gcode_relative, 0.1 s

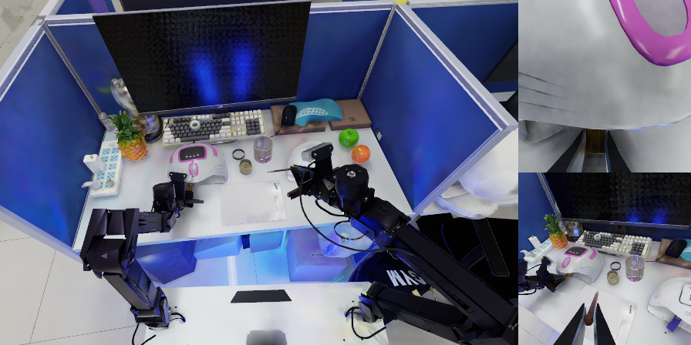R 298 -83 318, 77 56 -30, 54 -83 -16, 6. L 413 272 24, 78 -15 -61, -18 -98 0, 17. Camera -103 26 886, 57 -2 -82, -3 -100 0

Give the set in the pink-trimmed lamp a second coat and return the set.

T1 G91 G1 X0.0 Y0.0 Z0.0 A0.0 B0.0 C0.0 S0.0
T2 G91 G1 X0.1 Y0.5 Z0.1 A0.0 B0.0 C0.0 S0.0
